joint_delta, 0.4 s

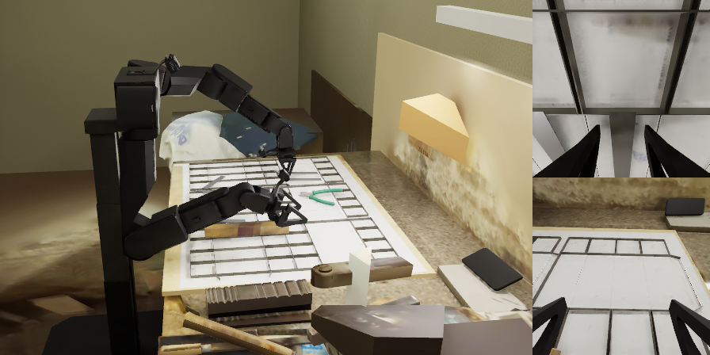R joints 2 5 -3 -113 -4 0 43, 442 -240 108, 93 -3 -37, -2 -100 2, 100. L joints 76 -46 -111 65 -75 -16 50, 516 384 14, 10 0 -99, 2 100 0, 43. Camera 129 -1758 781, 13 93 -34, 99 -14 0

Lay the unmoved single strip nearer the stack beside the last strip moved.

R500500500500500500500499 L537466497592491453514501
